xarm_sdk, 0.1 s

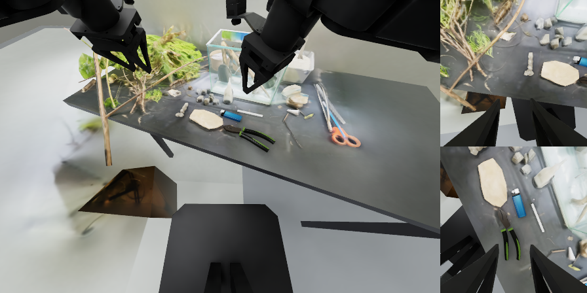R 486 -48 158, 19 19 -96, 73 -68 1, 40. L 536 220 171, 26 -5 -96, -19 -98 0, 39. Base. Camera 221 24 326, 51 1 -86, 1 -100 0
right.set_servo_cartesian([486.4, -47.6, 158.0, 179.3, -15.6, 47.3])
right.set_gripper_position(336)
left.set_servo_cartesian([536.2, 220.3, 170.8, -179.8, -15.6, -10.9])
left.set_gripper_position(333)
base.move(0.0, 0.0, 0.0)

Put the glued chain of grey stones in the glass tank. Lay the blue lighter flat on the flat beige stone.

right.set_servo_cartesian([499.0, -43.2, 153.1, 177.5, -16.2, 51.6])
right.set_gripper_position(342)
left.set_servo_cartesian([538.7, 210.4, 145.8, -180.0, -14.5, -11.5])
left.set_gripper_position(337)
base.move(-0.1, 0.0, 0.0)
